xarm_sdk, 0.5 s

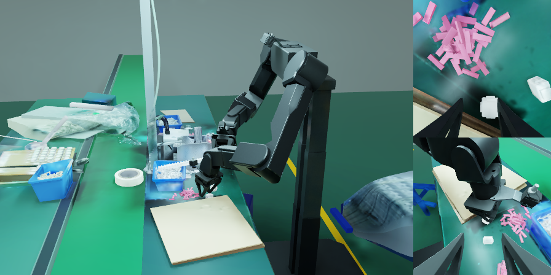R 281 12 145, 34 81 -47, 92 -39 -1, 48. L 350 105 27, 17 -16 -97, -75 -66 -2, 43. Camera 527 1781 877, -10 -93 -34, -99 11 0
right.set_servo_cartesian([281.1, 12.1, 144.8, -179.0, -61.7, 66.0])
right.set_gripper_position(408)
left.set_servo_cartesian([349.6, 104.9, 27.1, -178.8, -13.4, -49.0])
left.set_gripper_position(364)

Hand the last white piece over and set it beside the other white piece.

right.set_gripper_position(415)
left.set_servo_cartesian([338.0, 103.9, 34.5, -179.8, -12.4, -49.1])
left.set_gripper_position(365)
